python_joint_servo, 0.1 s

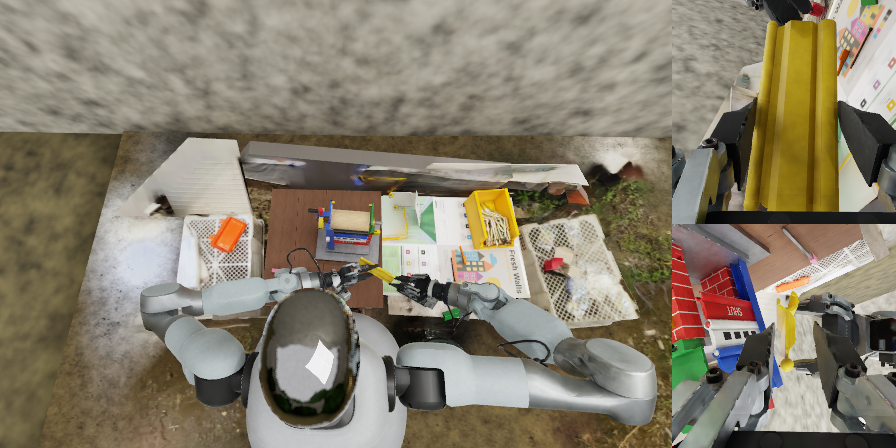R joints -57 -16 -26 118 -108 -21 37, 256 -212 218, 27 83 -49, -83 45 32, 24. L joints 24 -43 58 -114 37 -3 -10, 291 -149 215, 25 -96 -13, -28 6 -96, 50. Camera 63 -34 1337, 33 1 -94, 3 -100 0
right.servo_j([-0.999, -0.275, -0.461, 2.062, -1.893, -0.363, 0.643])
right.gripper.move(0.024)
left.servo_j([0.415, -0.756, 1.017, -1.985, 0.649, -0.052, -0.166])
left.gripper.move(0.050)

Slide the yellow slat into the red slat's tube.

right.servo_j([-0.998, -0.262, -0.453, 2.065, -1.901, -0.353, 0.629])
right.gripper.move(0.023)
left.gripper.move(0.037)
